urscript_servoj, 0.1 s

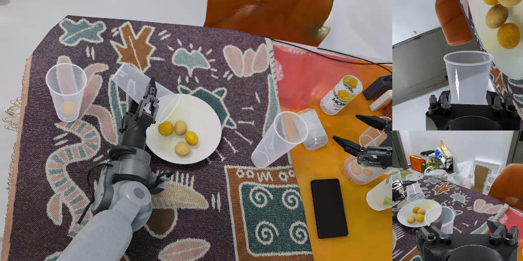R joints 10 0 -83 103 70 12 -12, 489 -321 231, 71 50 -50, 57 -82 1, 88. L joints 41 -73 22 -57 74 28 -19, 648 71 106, 97 -24 -7, 2 36 -93, 64. Camera 153 212 865, 44 -28 -85, -12 -96 25
servoj([0.1704, -0.0005, -1.4452, 1.8007, 1.2241, 0.2020, -0.2116]) # right
rq_move(4) # right
servoj([0.7070, -1.2807, 0.3858, -0.9935, 1.2868, 0.4811, -0.3314]) # left
rq_move(72) # left

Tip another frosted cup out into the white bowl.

rq_move(0) # right
servoj([0.7004, -1.2854, 0.4123, -0.9848, 1.3368, 0.5259, -0.3310]) # left
rq_move(88) # left
